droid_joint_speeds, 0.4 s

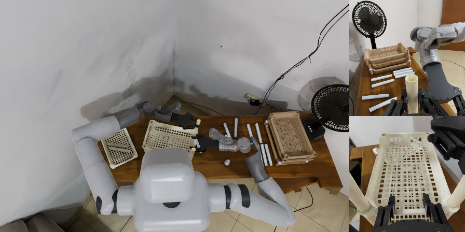R joints -25 53 13 -124 35 15 59, 295 -120 210, 22 91 -34, 97 -23 2, 48. L joints -89 30 105 -87 -86 -11 -48, 363 -140 294, -27 -96 -11, -96 27 2, 17. Camera -84 2 1246, 46 -3 -89, -3 -100 1

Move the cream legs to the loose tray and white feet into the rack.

[0.03, 0.08, 0.00, -0.02, 0.09, 0.03, -0.05, 0.34, -0.08, 0.01, -0.04, -0.02, -0.06, 0.07, -0.02, 1.00]
